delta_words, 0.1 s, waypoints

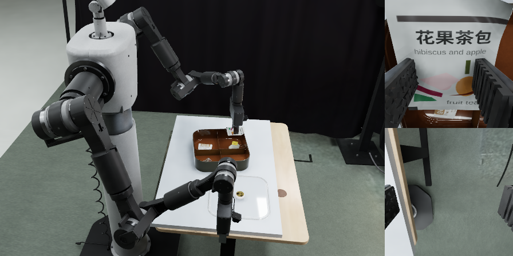R 105 1021 882, 0 100 1, -12 1 -99, 80. L 206 1049 1522, 1 100 0, 5 0 -100, 41. Camera 1159, 0 56 83, 100 0 0

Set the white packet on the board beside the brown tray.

R right 0 L left 1 down 2 away 66 ccw 1 tipleft 1 close 9
